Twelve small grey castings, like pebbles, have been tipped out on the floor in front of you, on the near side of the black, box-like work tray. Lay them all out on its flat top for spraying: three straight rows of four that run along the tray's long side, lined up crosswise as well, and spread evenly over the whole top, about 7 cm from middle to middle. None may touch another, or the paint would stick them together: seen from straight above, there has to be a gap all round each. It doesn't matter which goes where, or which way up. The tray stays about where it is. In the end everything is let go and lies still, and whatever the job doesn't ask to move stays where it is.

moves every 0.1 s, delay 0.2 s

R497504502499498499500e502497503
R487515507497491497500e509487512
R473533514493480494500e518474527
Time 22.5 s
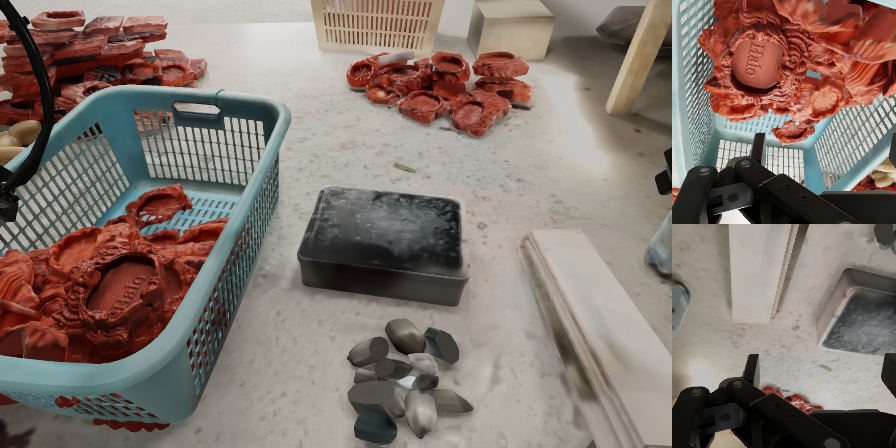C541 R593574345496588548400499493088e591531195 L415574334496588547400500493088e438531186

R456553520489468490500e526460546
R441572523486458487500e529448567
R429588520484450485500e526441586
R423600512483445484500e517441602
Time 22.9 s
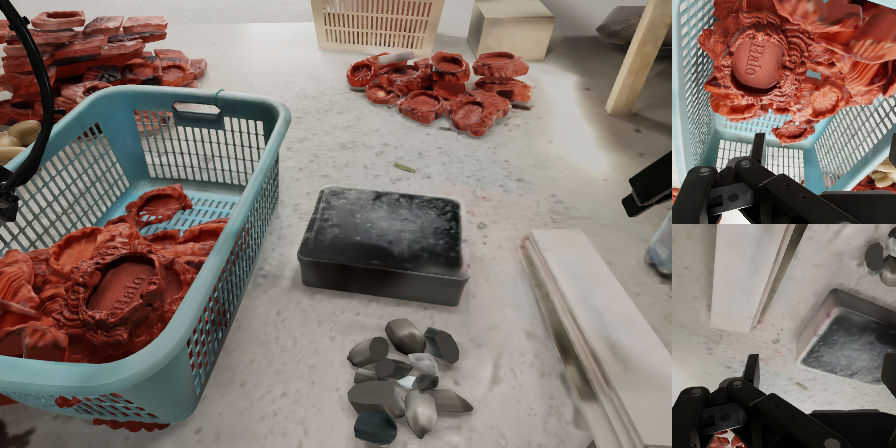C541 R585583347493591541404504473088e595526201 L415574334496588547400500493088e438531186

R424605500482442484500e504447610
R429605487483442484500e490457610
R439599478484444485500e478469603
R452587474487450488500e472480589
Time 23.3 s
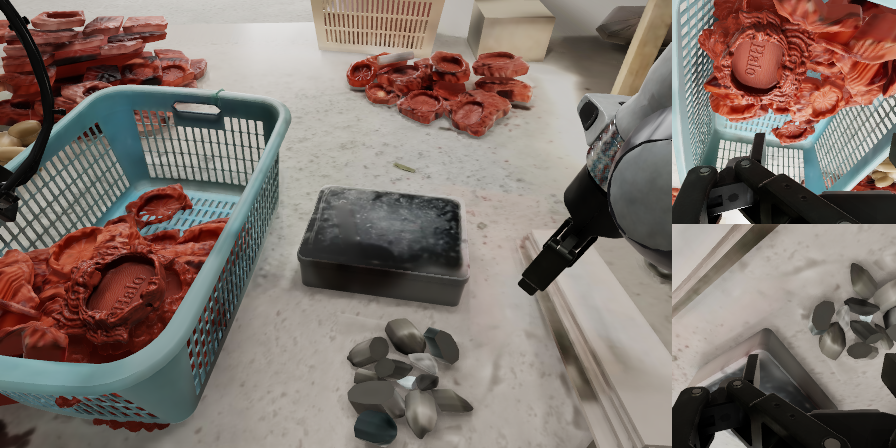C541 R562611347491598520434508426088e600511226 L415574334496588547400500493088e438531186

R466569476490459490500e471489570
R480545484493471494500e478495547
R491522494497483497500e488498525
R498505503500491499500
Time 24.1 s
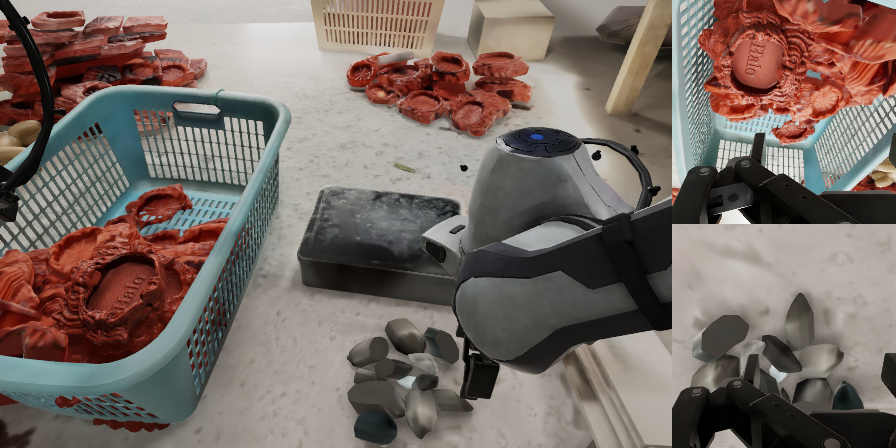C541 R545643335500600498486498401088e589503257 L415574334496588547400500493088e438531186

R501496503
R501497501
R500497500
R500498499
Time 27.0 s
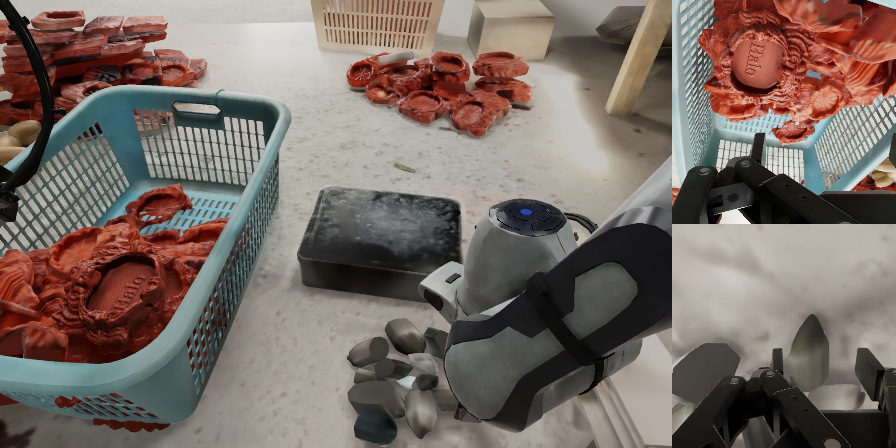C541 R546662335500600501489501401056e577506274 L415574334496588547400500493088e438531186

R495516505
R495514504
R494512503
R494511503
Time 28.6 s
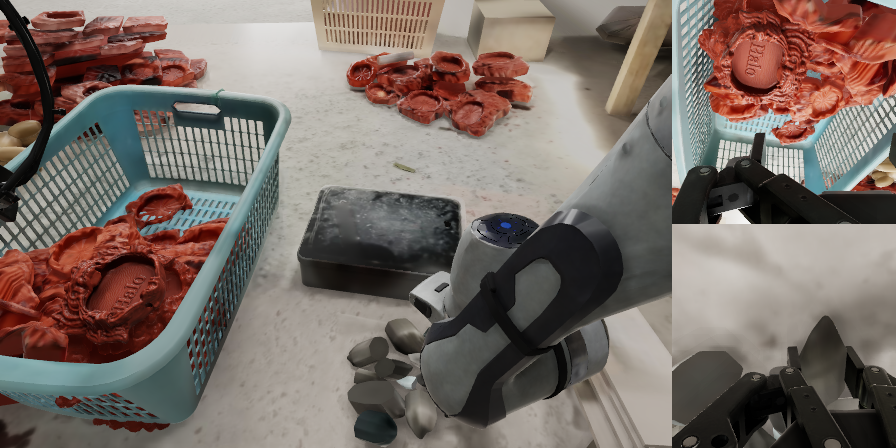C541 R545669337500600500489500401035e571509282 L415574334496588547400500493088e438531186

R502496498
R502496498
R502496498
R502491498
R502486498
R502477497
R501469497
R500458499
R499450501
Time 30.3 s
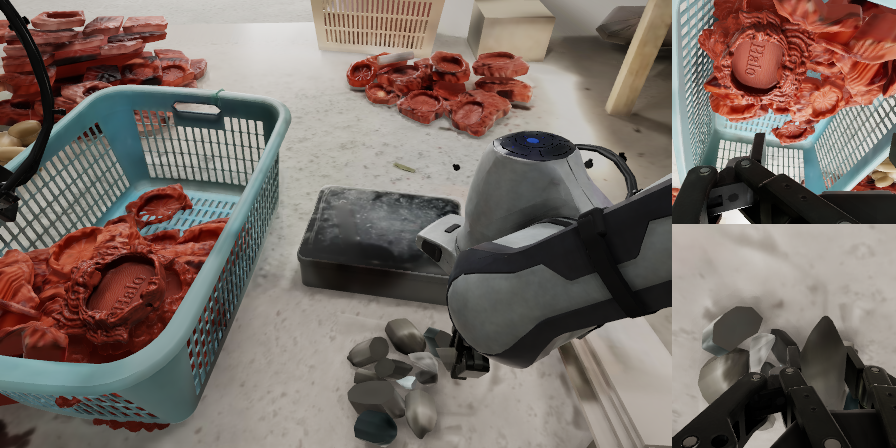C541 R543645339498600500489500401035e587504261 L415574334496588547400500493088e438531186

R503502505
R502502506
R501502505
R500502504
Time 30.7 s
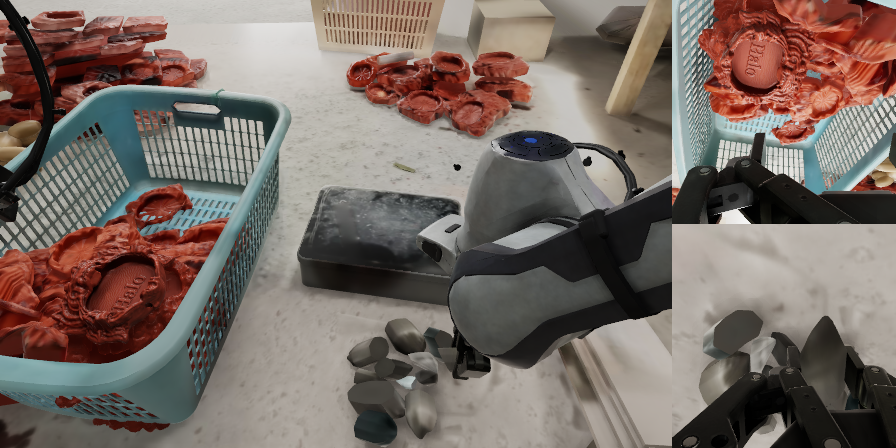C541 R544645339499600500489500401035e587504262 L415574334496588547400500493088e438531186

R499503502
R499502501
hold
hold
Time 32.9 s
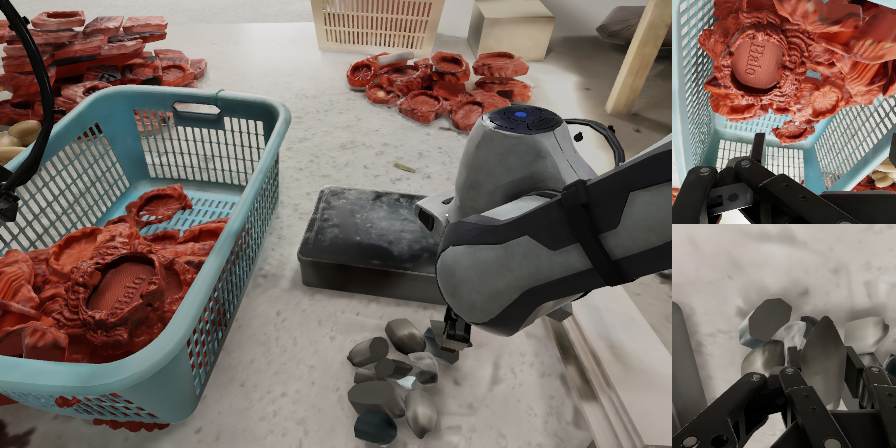C541 R541640349498600504470504405035e585504264 L415574334497588547400500493088e438531186

R481496539497517503490
R479497543498517503490
R477498546498517503490
R477499547497517503490
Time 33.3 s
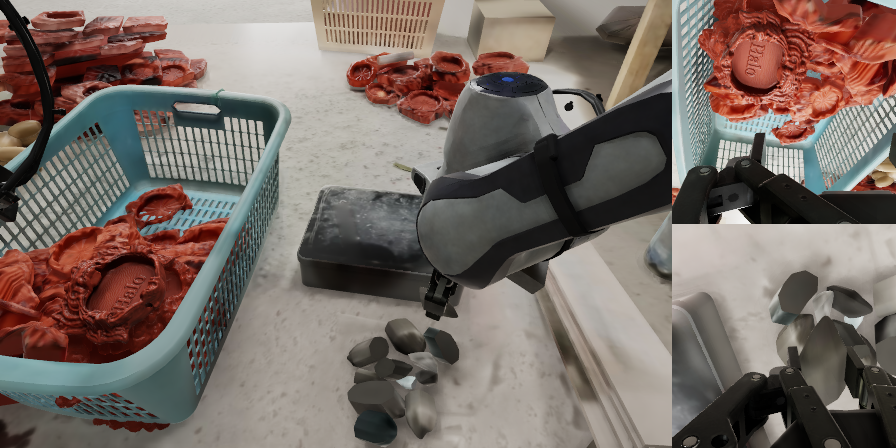C541 R537636359497600506455504411035e582504268 L415574334497588547400500493088e438531186

R481502536497513503490
R481503537497513503490
R480504539497514503490
R478503544497516503490
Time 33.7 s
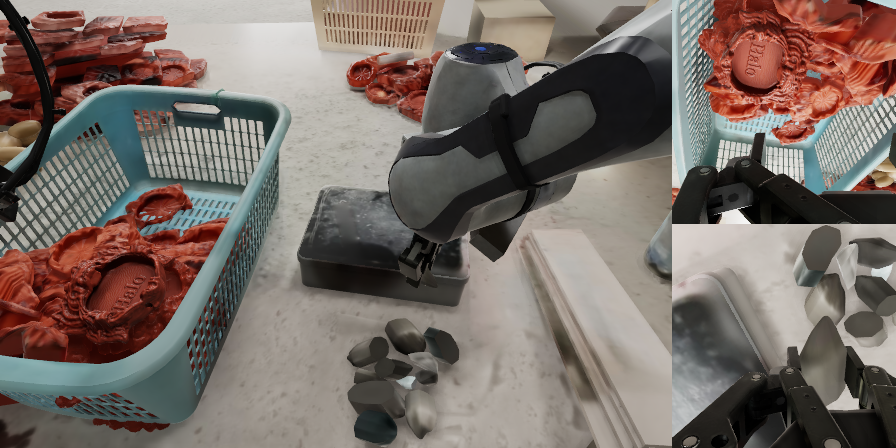C541 R532633371496600508442504418035e578506275 L415574334497588547400500493088e438531186

R481504536497513503490
R480507538497513503490
R480509540497514504490
R478509545498516504490
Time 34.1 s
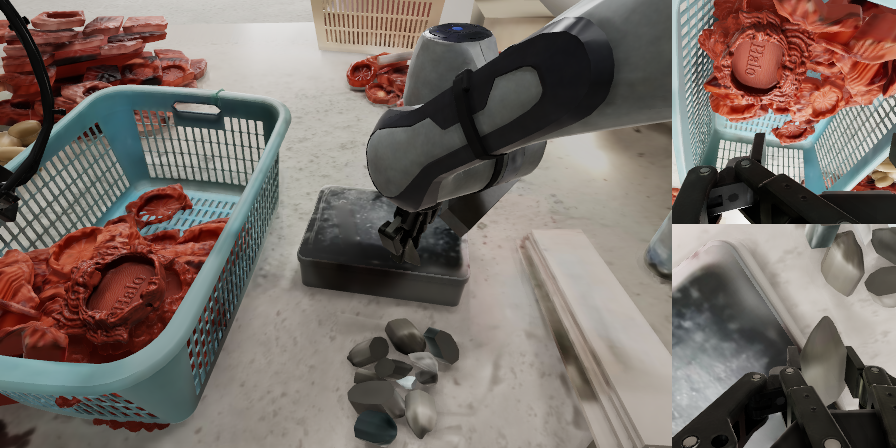C541 R528632381496599509432504427035e573509281 L415574334497588547400500493088e438531186

R482509537498512503490
R481510539497508503490
R480511541497504502490
R478510546497502502490
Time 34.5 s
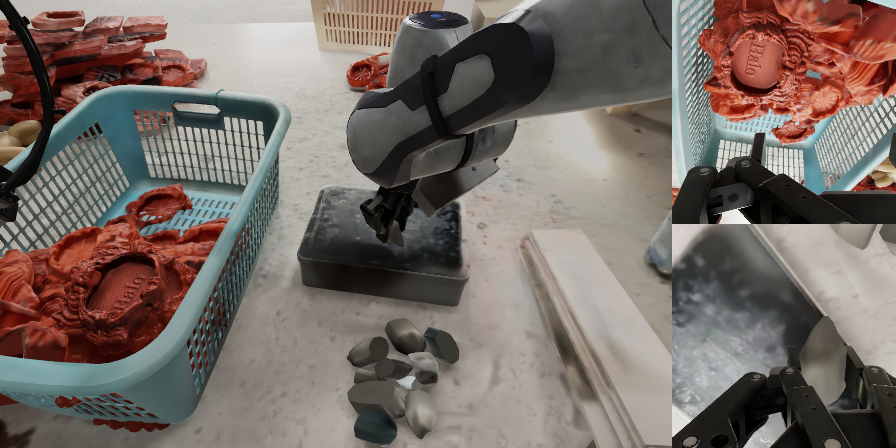C541 R523631392495599511423503436035e568512288 L415574334497588547400500493088e438531186

R481510538497502502490
R480512540497501502490
R479513542496501502490
R476512546496501503490
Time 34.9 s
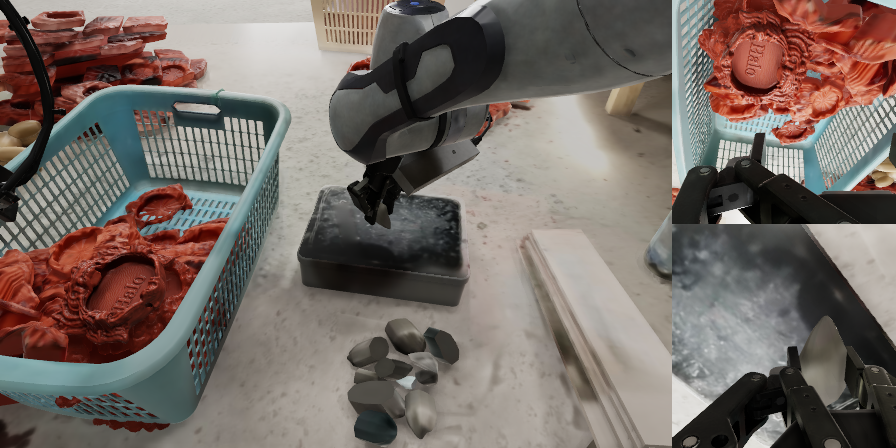C541 R519631402496599511422504438035e564517295 L415574334497588547400500493088e438531186

R479512538497500503490
R477512540497500503490
R476513542497499503490
R474512545497499503490
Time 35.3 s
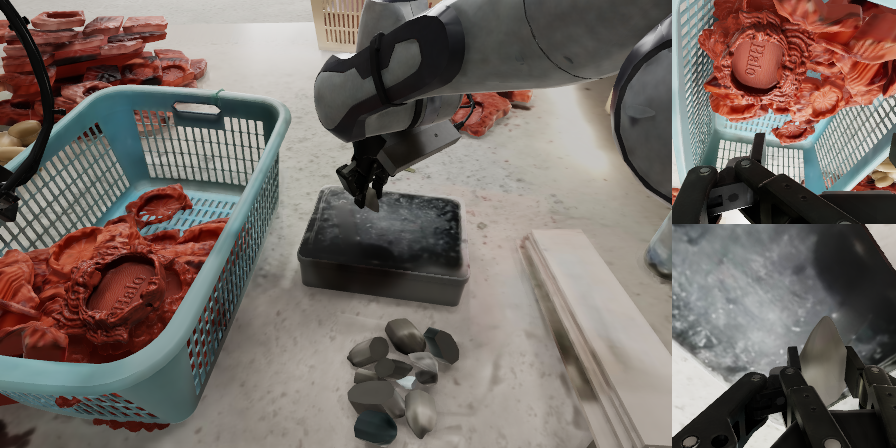C541 R515631413496599511421504439035e560524303 L415574334497588547400500493088e438531186

R472514550497499503490
R471517551497499503490
R474519543497499503490
R476527536497499503490
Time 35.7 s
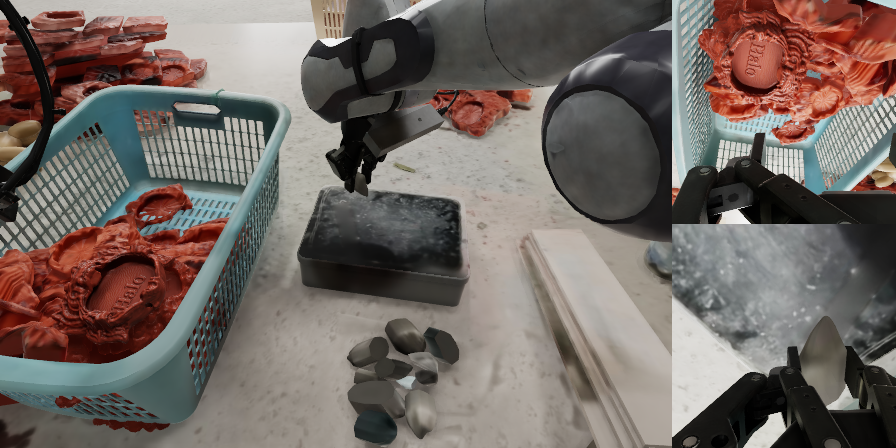C541 R511631425497599510421504439035e557533311 L415574334497588547400500493088e438531186

R478532528498499504490
R480533521498499504490
R482527513498499504490
R485525507497499503490
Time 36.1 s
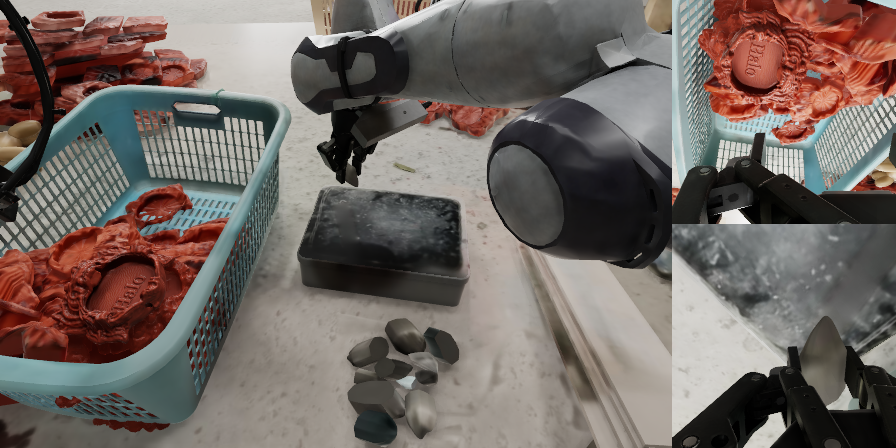C541 R507635435497599510421504439035e554545319 L415574334497588547400500493088e438531186

R486522503497499503490
R487521500497499503490
R487521499497499504490
R488520499497499504490
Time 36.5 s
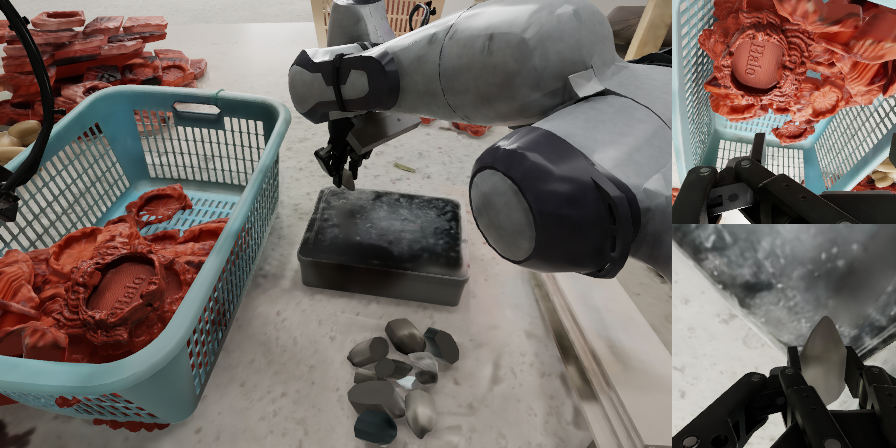C541 R506640438497599511421504439035e553551322 L415574334497588547400500493088e438531186

R488521499497499504490
R488521499498499504490
R488521499498499504490
R488519499498499504490
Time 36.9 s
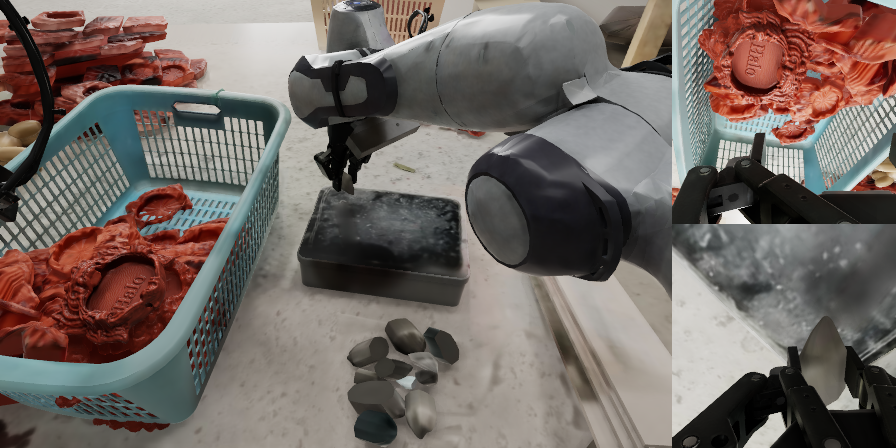C541 R506642438497599510421504439035e553553323 L415574334497588547400500493088e438531186

R488516499498499504490
R487514500499499504490
R487513500499499504490
R487512500499499504490
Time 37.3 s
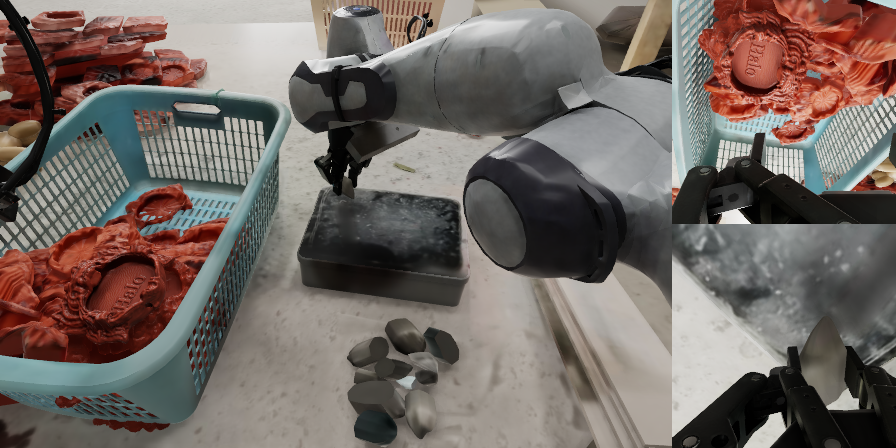C541 R506644438497600509421503439035e552554323 L415574334497588547400500493088e438531186

R488512500499499504490
R490511501499499503490
R493509501
R496505501
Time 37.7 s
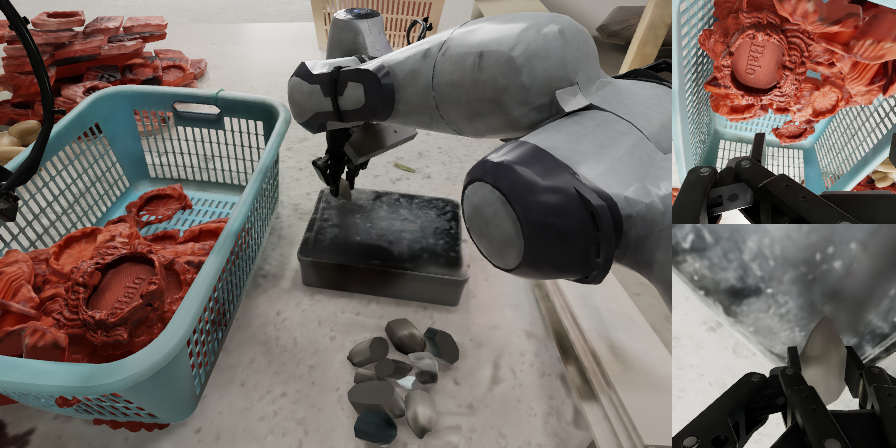C541 R504646437495600508421501439035e552555323 L415574334497588547400500493088e438531186

R498501501
R500498500
R501497499
R502498499
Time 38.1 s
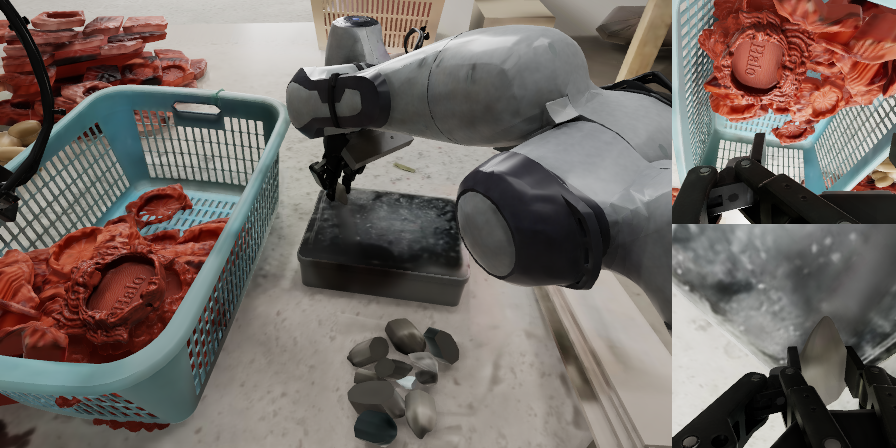C541 R502648438493599508421500438035e552557324 L415574334497588547400500493088e438531186

R502499498
R502499498
R502499498
R502499498
R502499498
R502499498
R502499498500500500525
R502499498500500500525
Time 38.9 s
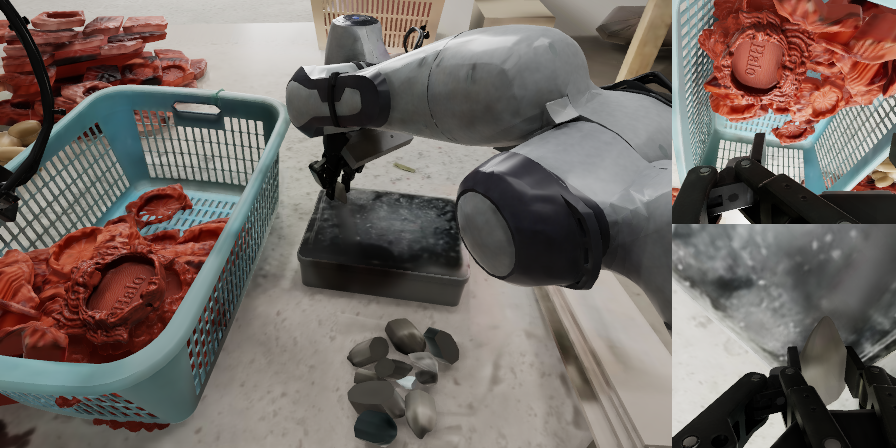C541 R502648438493599508422500438035e552557324 L415574334497588547400500493088e438531186

R502499498500500500525
R501499498500500500517
R501499497500500500505
R500500498
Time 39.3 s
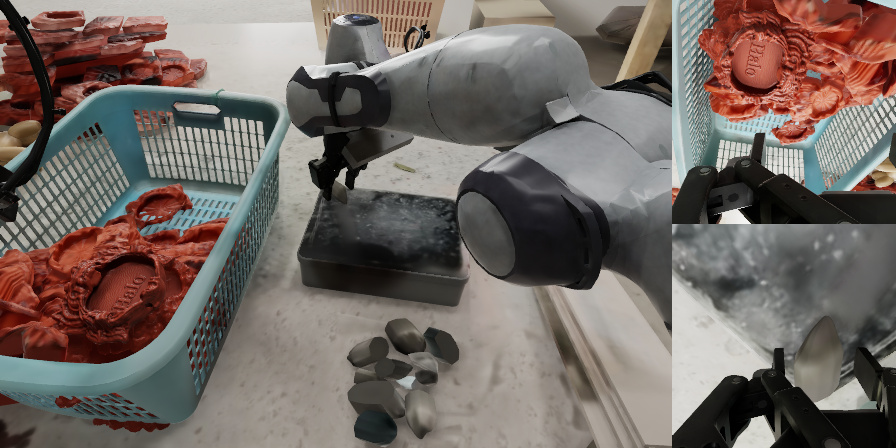C541 R503648438493599508421500438057e552557324 L415574334497588547400500493088e438531186

hold
hold
hold
hold
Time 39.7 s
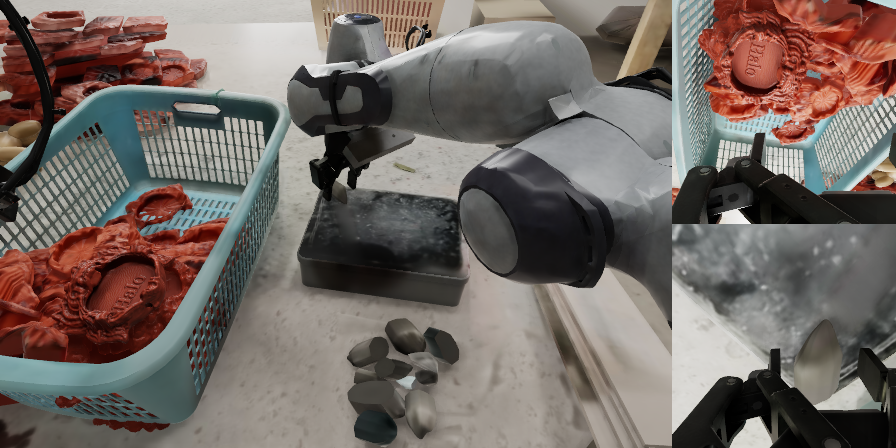C541 R503647438493599508421500438059e552556324 L415574334497588547400500493088e438531186

hold
hold
R501491500
R502483499
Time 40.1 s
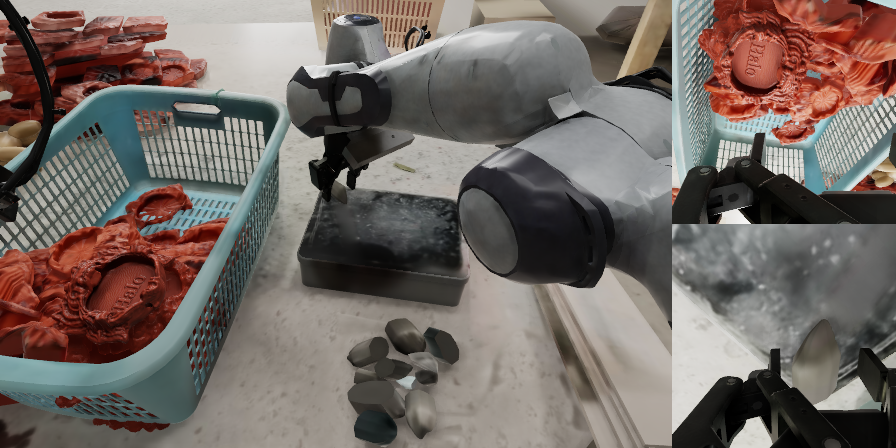C541 R503647438493599508422500438059e552556324 L415574334497588547400500493088e438531186

R503470498
R504461495
R507460488
R510463482
R516477469497500498500
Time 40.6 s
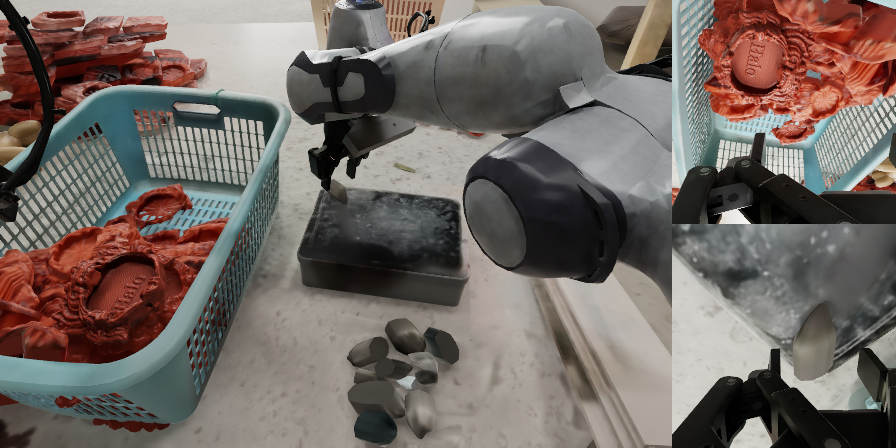C541 R503640439492599510421500438059e553552322 L415574334497588547400500493088e438531186

R521489458497500498500
R521498458497500498500
R522502455
R523504453
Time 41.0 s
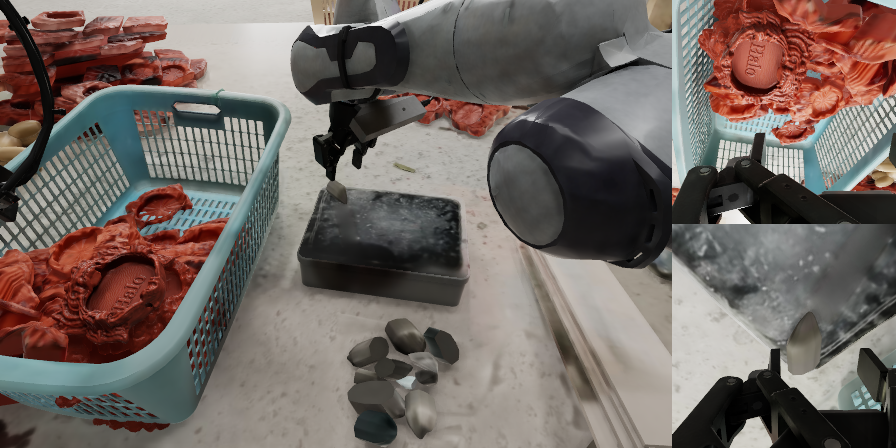C541 R506632432492599509421499438059e554543317 L415574334497588547400500493088e438531186

R524505451
R519502462
R519501461
R519500461
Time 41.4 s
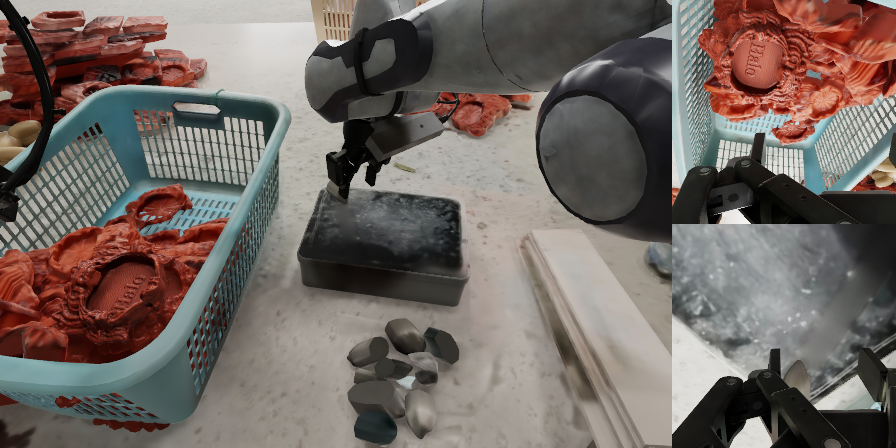C541 R512634421493599507421499439059e557532310 L415574334497588547400500493088e438531186

R521502458
R516500467
R515499469501506499505
R514498471501514499505
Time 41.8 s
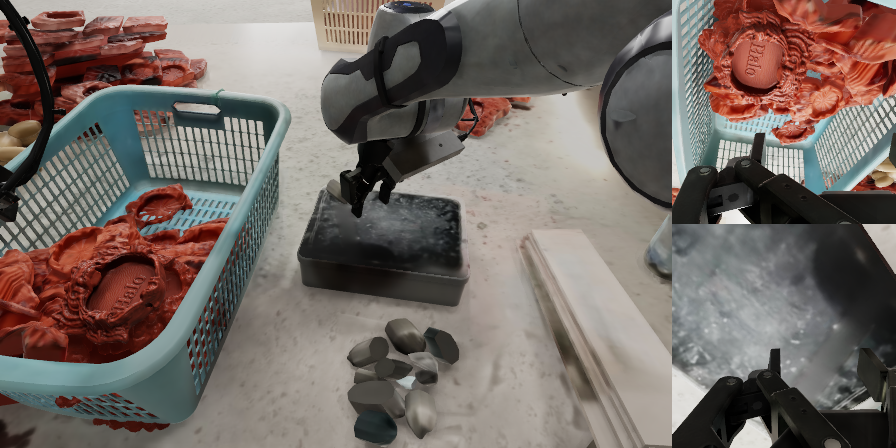C541 R517636410493600507421498439059e561524303 L415574334497588547400500493088e438531186

R515498471500522499507
R514499469500526499500
R514498469500527499500
R514498469500527498500
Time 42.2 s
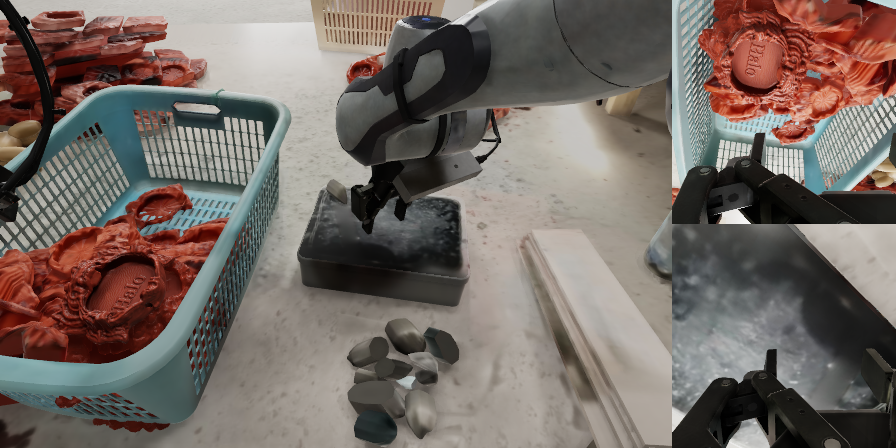C541 R522637400493600507413497451065e563518297 L415574334497588547400500493088e438531186

R515497470500527498500
R516497471500527498500
R517496472500527498506
R517496472500527497506
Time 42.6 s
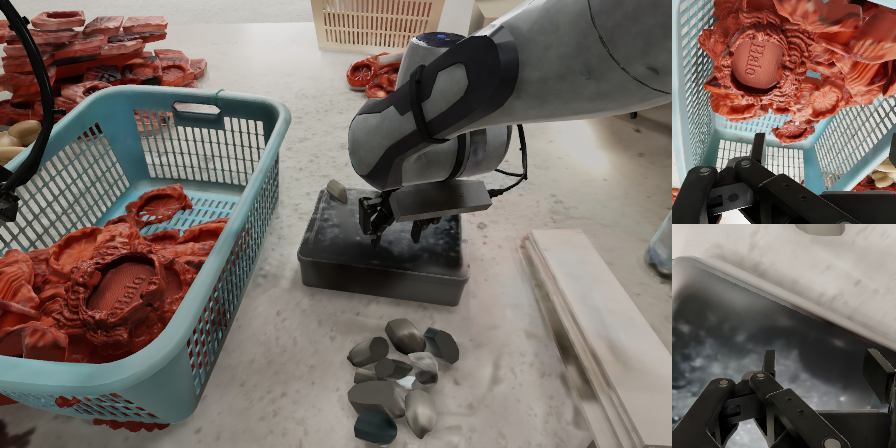C541 R527639390494600505403496477066e566514291 L415574334497588547400500493088e438531186

R517496473501527497508
R516496473501526497500
R515497474501526498500
R515498475501526498500
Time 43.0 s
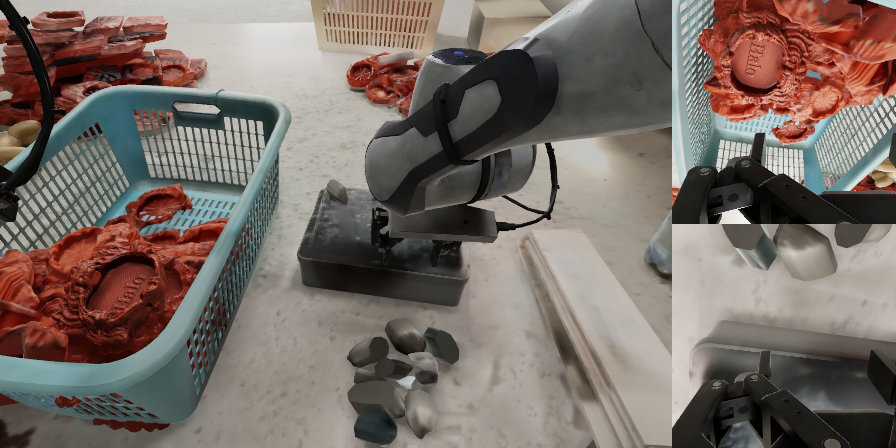C541 R532641381496600504400496506074e569511285 L415574334497588547400500493088e438531186

R515499477501526498500
R514500479501527498500
R513501481501527498506
R512501483501527498506
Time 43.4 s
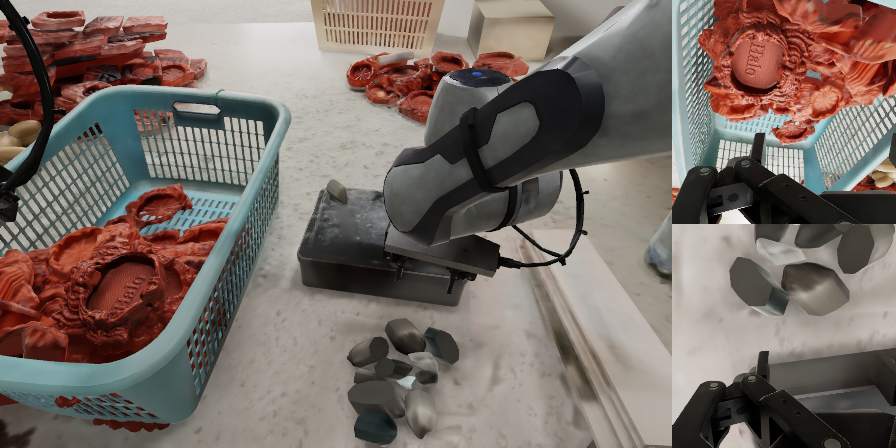C541 R536643371497600502406497533075e573508281 L415574334497588547400500493088e438531186

R510502487502526498507
R509502490502526498500
R507502493502525498500
R506501496501523497500
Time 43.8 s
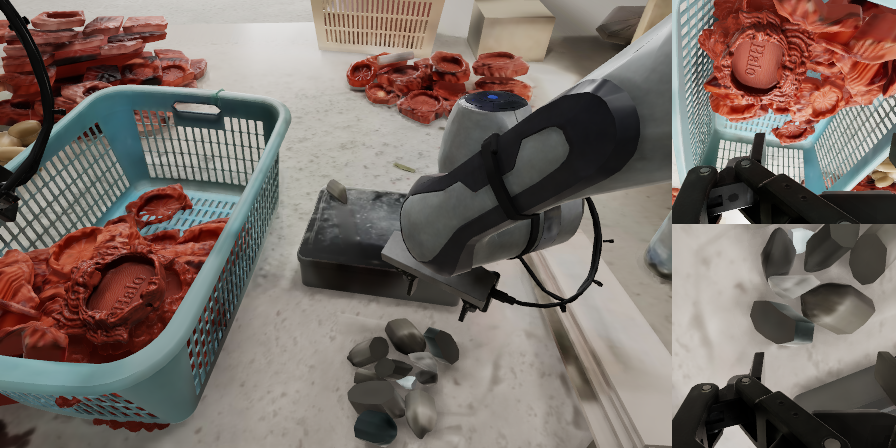C541 R540647363498600500419498558082e575507278 L415574334497588547400500493088e438531186

R505499500502518497500
R503498504502518498500
R502498506502519498500
R501497507502517498500
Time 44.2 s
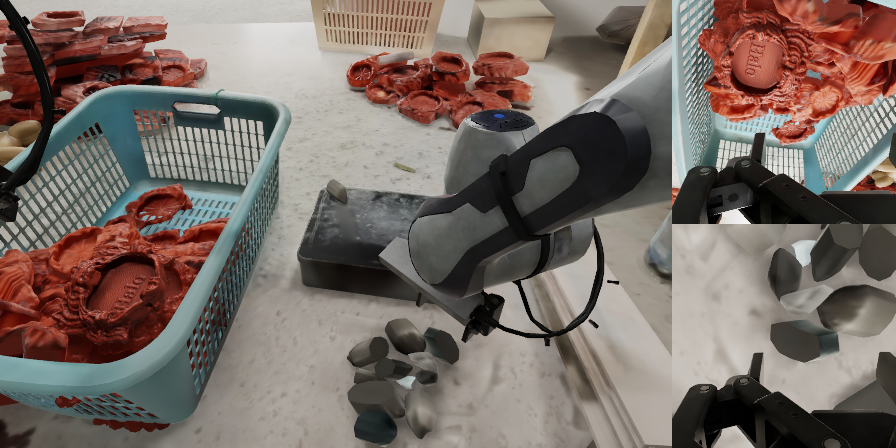C541 R542650359499600499434500575082e576507277 L415574334497588547400500493088e438531186

R501498507502518498500
R500499507502519498500
R500499508502517498500
R499498509502511498500
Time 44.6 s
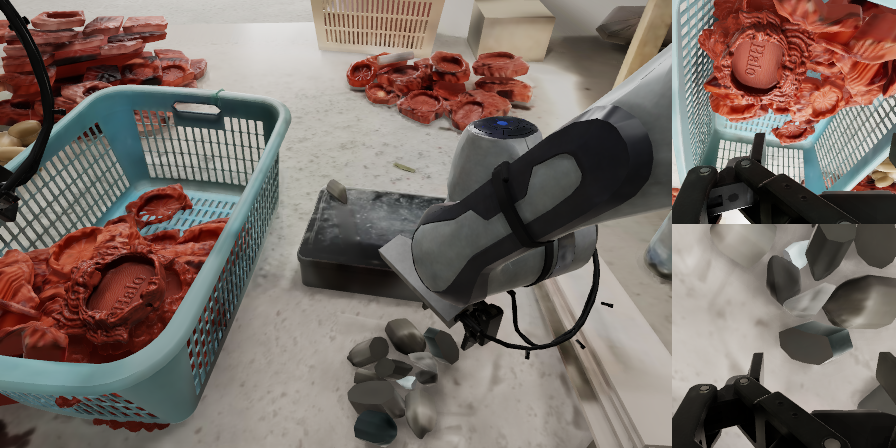C541 R544651357499600498450501586082e576507277 L415574334497588547400500493088e438531186

R498497511502506499500
R497496512502503499500
R497495513502502499500
R496495513502501499500
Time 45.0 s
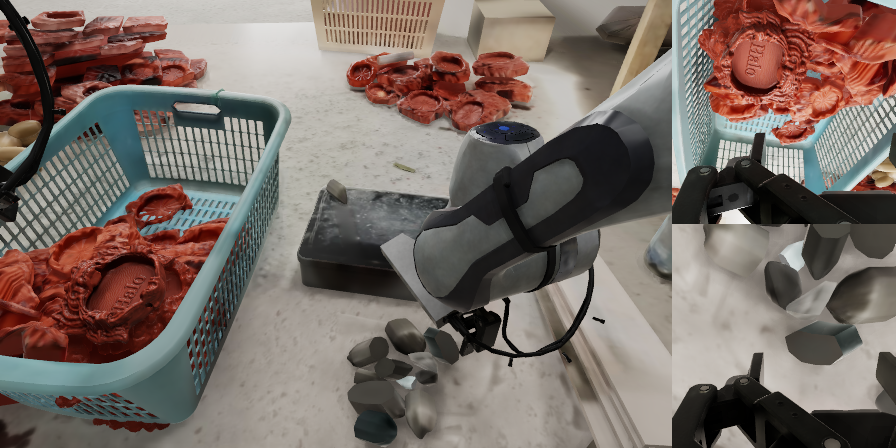C541 R544652356499600498459502591082e576507277 L415574334497588547400500493088e438531186

R496495512
R496495512
R497496510
R499498507
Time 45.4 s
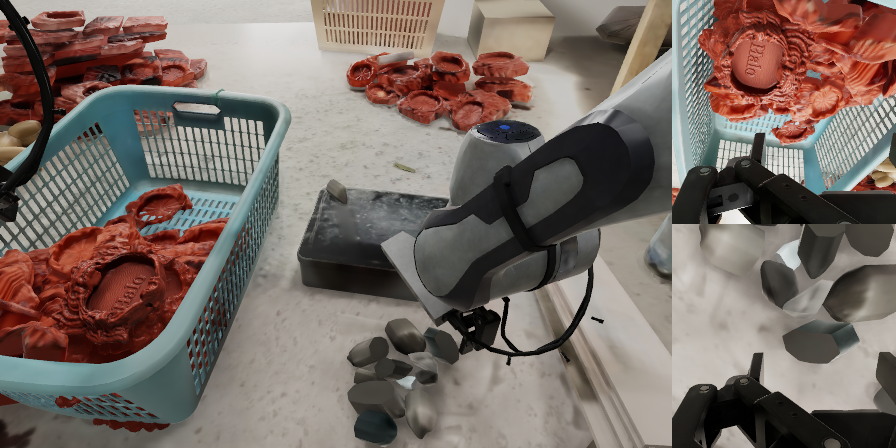C541 R544652357499600499460501592082e576507277 L415574334497588547400500493088e438531186

R500501504
R502503501
R502503499
R502503499
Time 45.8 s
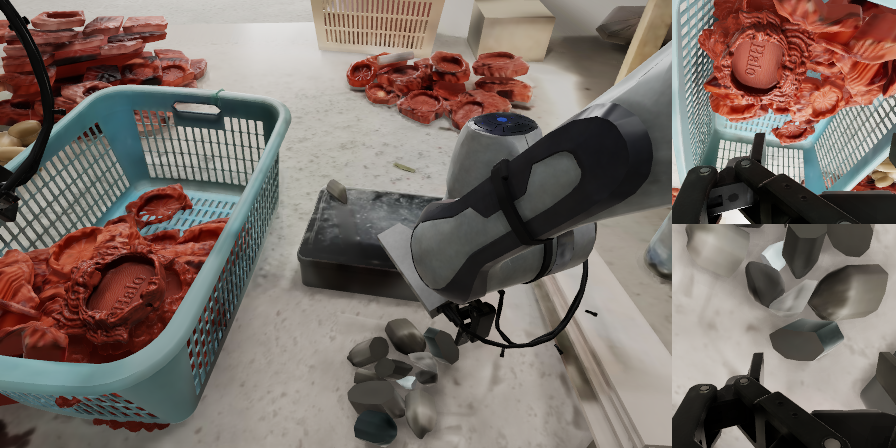C541 R543650359499600500461499592082e576507278 L415574334497588547400500493088e438531186

hold
hold
hold
hold
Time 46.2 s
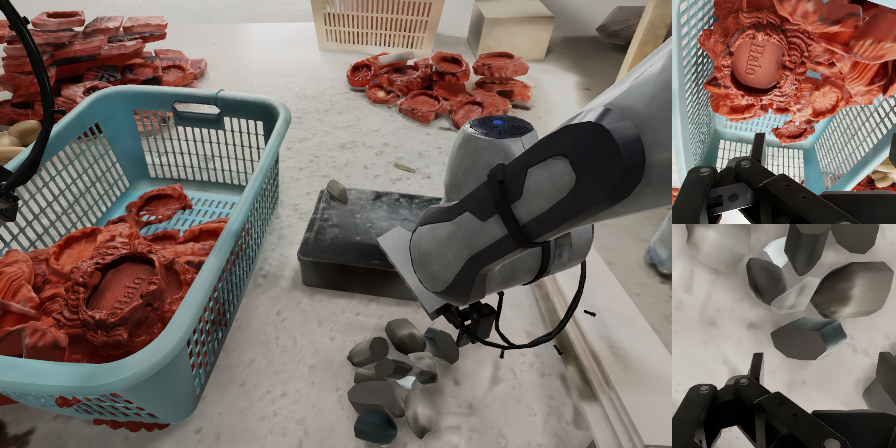C541 R544651359500600500460500592082e575507278 L415574334497588547400500493088e438531186

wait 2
R499507499
R499514499
R499523499
R499531501
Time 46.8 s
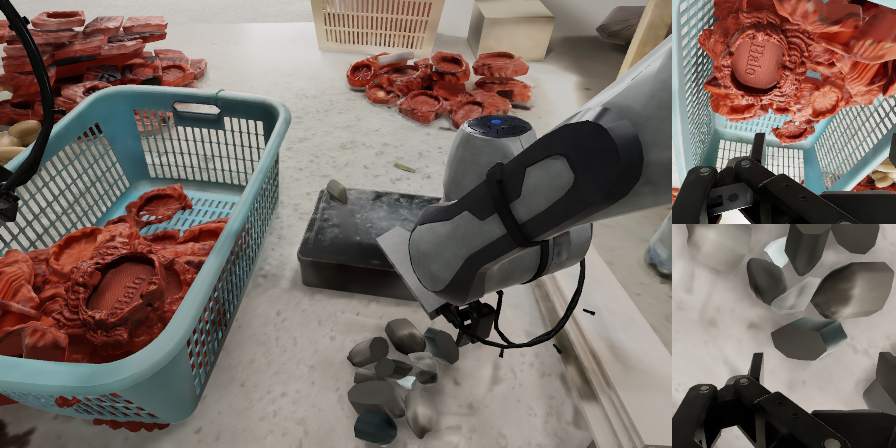C541 R543652359500600499460501592082e574508279 L415574334496588547400500493088e438531186

R499534502
R499535503
R500531504
R500527505
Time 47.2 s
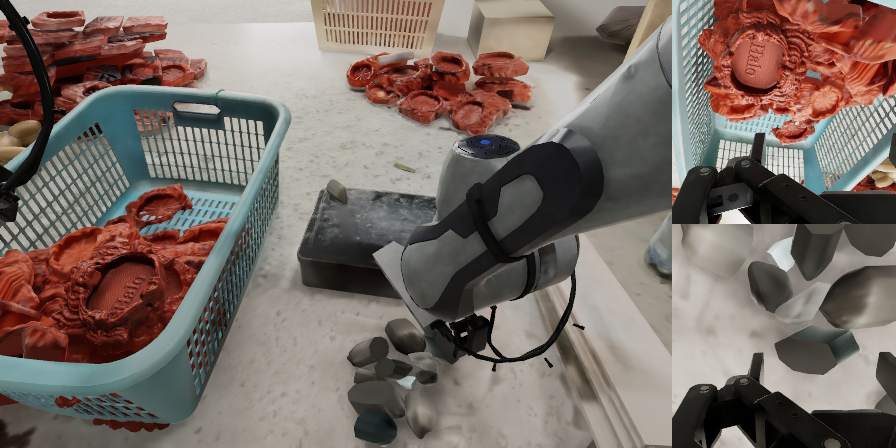C541 R543658358502600499460502592082e570510283 L415574334496588547400500493088e438531186

R500521506
R500517506502500502500
R500513505502500503500
R500510505502500503500
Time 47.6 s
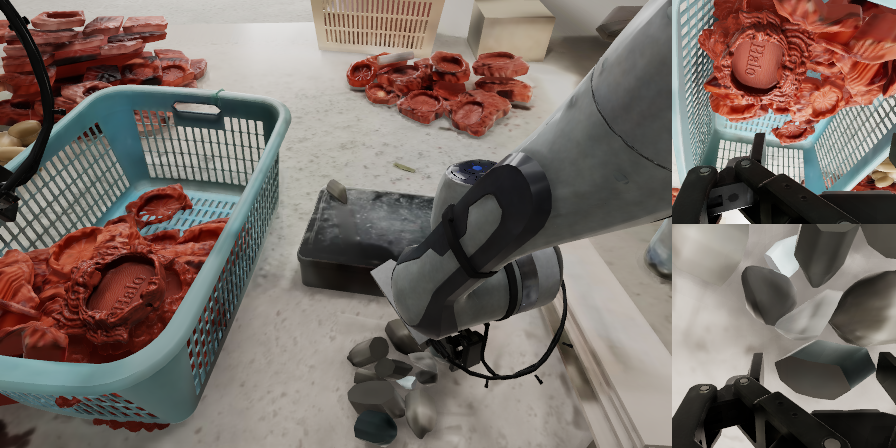C541 R543666358503600498460503592082e565513288 L415574334496588547400500493088e438531186

R500506504502500503500
R501504505502500503500
R501502504502501503500
R501502504502501503500
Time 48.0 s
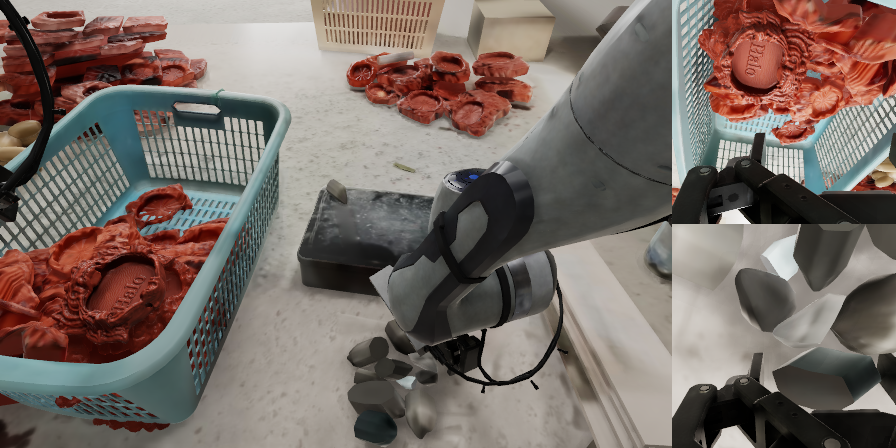C541 R543669358503600498460502592082e563514290 L415574334496588547400500493088e438531186

R501502504
R501502504
R502503503
R502502501
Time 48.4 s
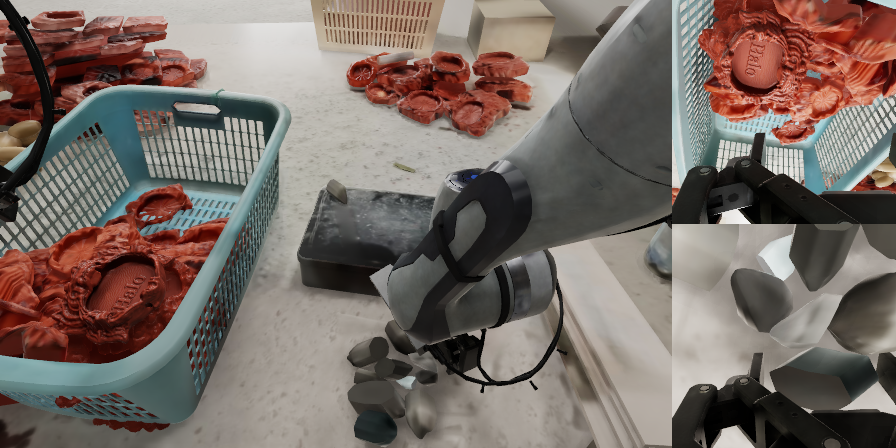C541 R543669359501600499461501592082e563515290 L415574334496588547400500493088e438531186

R501502499500500500460
R500500498500499500460
R499499498500499500460
R499499498500500500460
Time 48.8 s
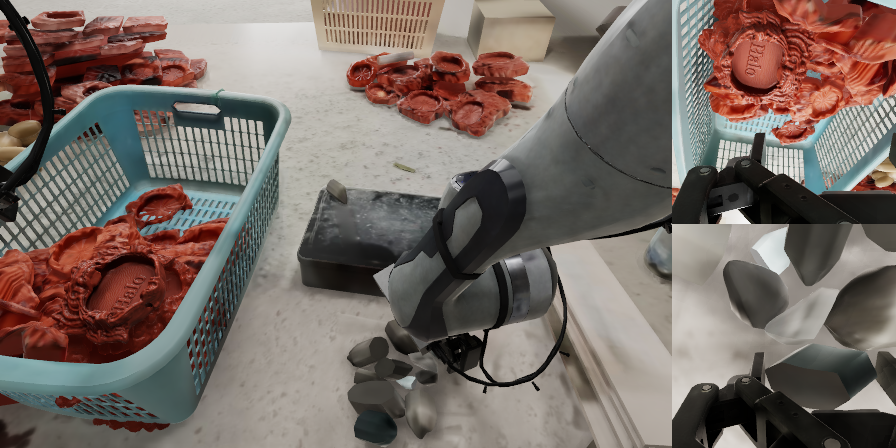C541 R543670359500600500461500592078e563515291 L415574334496588547400500493088e438531186

R499499498500500500460
R499499498500500500460
hold
hold
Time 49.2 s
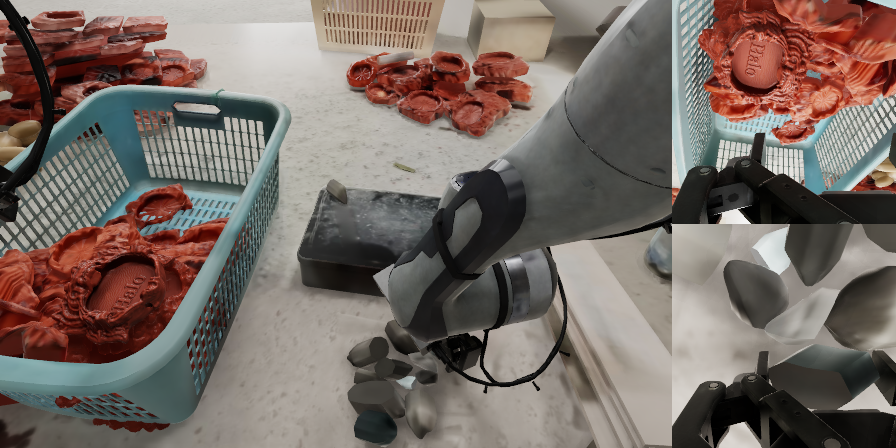C541 R543670359500600500460500592075e563515291 L415574334496588547400500493088e438531186

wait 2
R500494498
R500489498
R501478499
R502468499
R503455499
R504445497
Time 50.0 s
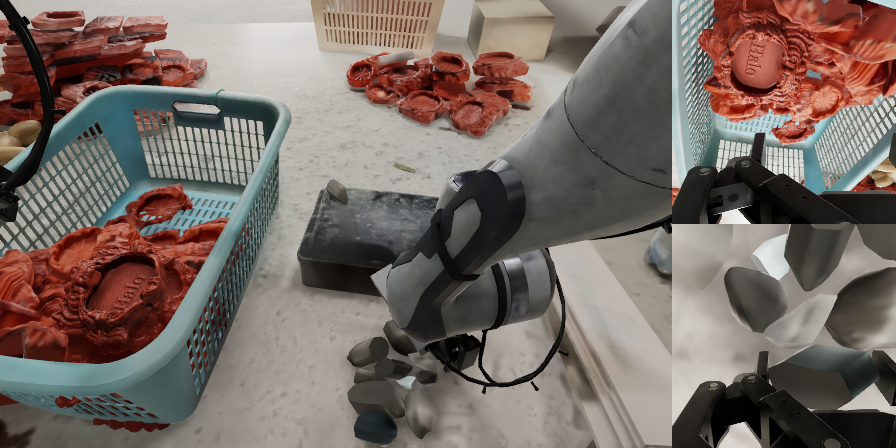C541 R542669360500600501460499592075e564514289 L415574334496588547400500493088e438531186

R505440496
R507440495
R508455495
R509472495
